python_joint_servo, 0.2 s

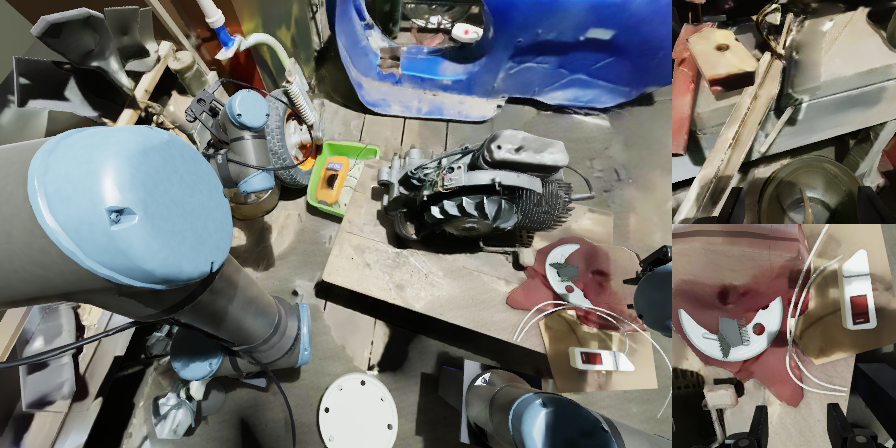R joints -99 -62 -136 -71 92 79, 257 -473 254, 1 1 -100, -100 -2 -1, 42. L joints -71 -101 -130 -9 127 -44, 491 501 249, 22 71 -67, 96 -29 0, 76. Camera 76 -5 850, 35 18 -92, 21 -97 -11
right.servo_j([-1.728, -1.090, -2.365, -1.237, 1.606, 1.385])
right.gripper.move(0.042)
left.servo_j([-1.241, -1.758, -2.261, -0.149, 2.209, -0.768])
left.gripper.move(0.076)

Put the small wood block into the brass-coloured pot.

left.servo_j([-1.254, -1.643, -2.294, -0.114, 2.249, -0.670])
